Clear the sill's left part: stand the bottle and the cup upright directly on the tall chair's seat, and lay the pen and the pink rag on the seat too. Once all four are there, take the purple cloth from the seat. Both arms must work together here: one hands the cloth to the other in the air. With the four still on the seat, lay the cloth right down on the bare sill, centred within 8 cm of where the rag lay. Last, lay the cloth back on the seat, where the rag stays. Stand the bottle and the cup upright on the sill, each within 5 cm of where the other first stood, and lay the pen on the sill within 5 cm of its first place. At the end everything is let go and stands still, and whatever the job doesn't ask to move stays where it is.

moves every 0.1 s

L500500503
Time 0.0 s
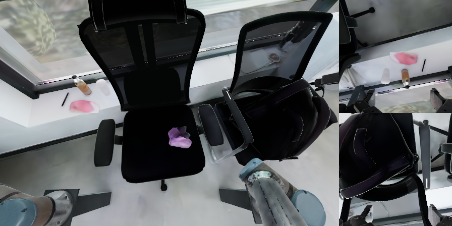C562 R635589330500588548400502496087 L351590318496587549400499495088

L501501512
L503502526499500500500
L504504543498500500500
L505508562
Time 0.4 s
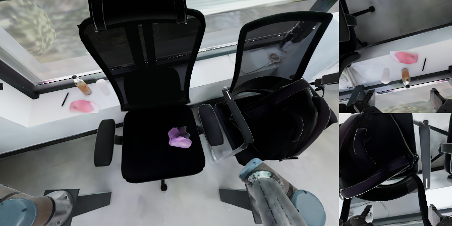C562 R635589330500588548400502496087 L351591322496588548400498495088

L504516580497499500500
L502525597496499500500
L498538611496499500500
L493552622495499500500
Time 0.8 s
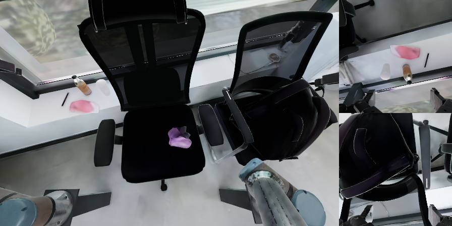C562 R635589330500588548400502496087 L352595342496589545400498494088

L492545596496499500500
L487557600496499500500
L481571603496499500500
L484559582497499500500
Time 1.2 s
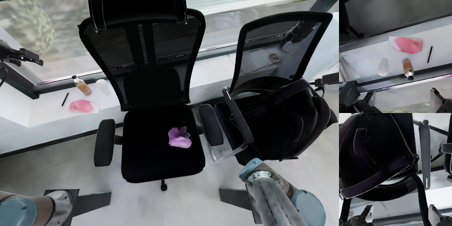C562 R635589330500588548400502496087 L350610370495591542400498493088

L478575588497499499500
L472591590496499499500
L476575572497499499500
L470591574497499499500
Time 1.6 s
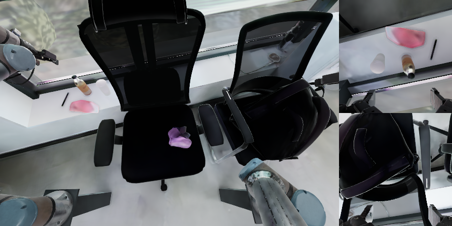C562 R635589330500588548400502496087 L344629390495592539400498492088

L465602572497499499500
L471583556
L468594554497499499500
L466598549
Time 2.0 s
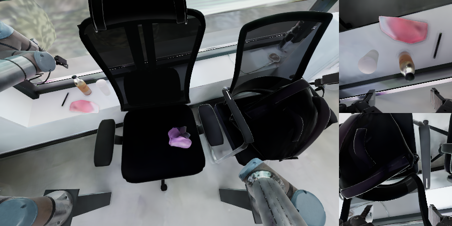C562 R635589330500588548400502496087 L337650405496593537400499492088

L464604546497499499500
L465601540
L469589531
L476568521
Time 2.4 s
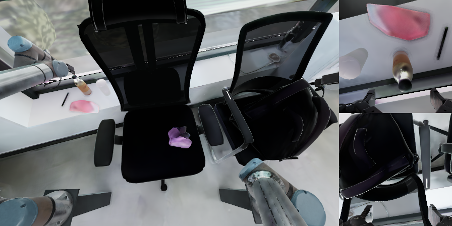C562 R635589330500588548400502496087 L329674415496594534400499491088

L484545513
L491526507
L495513504
L497506502
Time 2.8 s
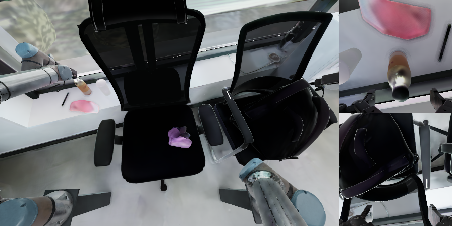C562 R635589330500588548400502496087 L326682417496594534400499491088

L498503502
L499501501
hold
hold
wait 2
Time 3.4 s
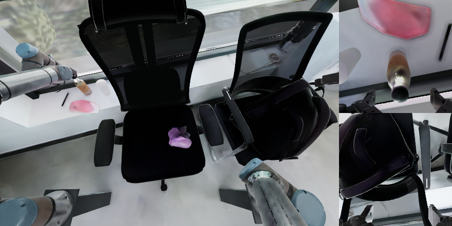C562 R635589330500588548400502496087 L325683418496594534400499491088

L500503504499500499474
L500505508499500499474
L501508511499500500474
L501509512
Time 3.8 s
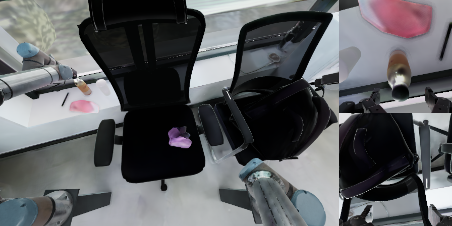C562 R635589330500588548400502496087 L325684419497594534400500491068

L501509511500500500488
L501510509
L501511506
L501511504
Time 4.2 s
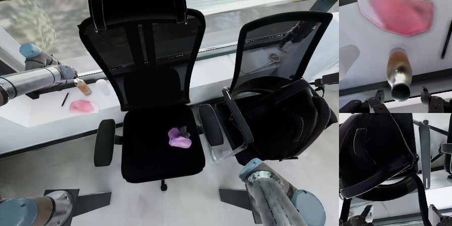C562 R635589330500588548400502496087 L325686421497594534400500491062

L501511502
L501510501
L501509501
L501509500
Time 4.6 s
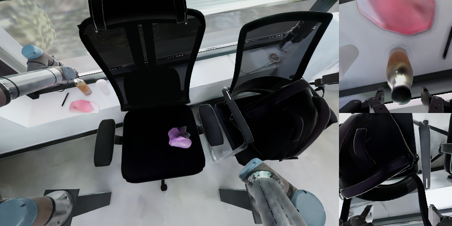C562 R635589330500588548400502496087 L325688422497594534400500491062

L501508500
L501508499
L501507499
L501507499
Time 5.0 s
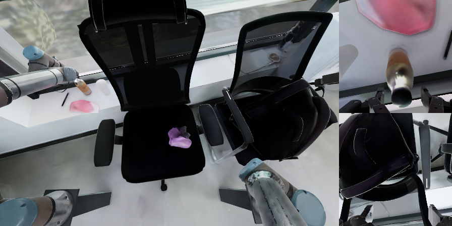C562 R635589330500588548400502496087 L325690422497594534400500491062

L501507499
L501505499
L501505499
L501505499
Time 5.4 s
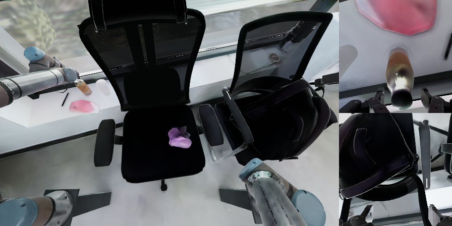C562 R635589330500588548400502496087 L325691422497594534400500491062

L501505499
L501505499
L501506499
L501506499
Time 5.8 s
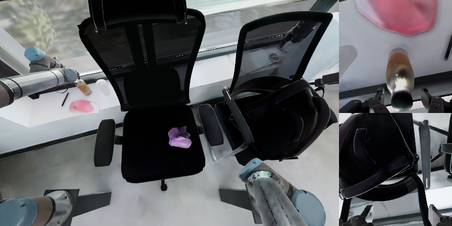C562 R635589330500588548400502496087 L325692422497594534400500491062

L501505499
L501505498
L501505498
L501504498499500500460
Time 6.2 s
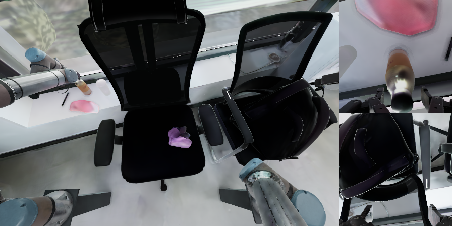C562 R635589330500588548400502496087 L325693422497594534400500491062

L501503499499500500460
L501502499499500500460
L501502499
L501501500500500500460
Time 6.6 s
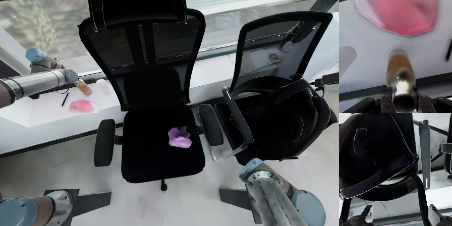C562 R635589330500588548400502496087 L325693422497594534400500491033

L501501499500500500466
L501501499500500500467
L501500499500500500467
L501486499
L501472499
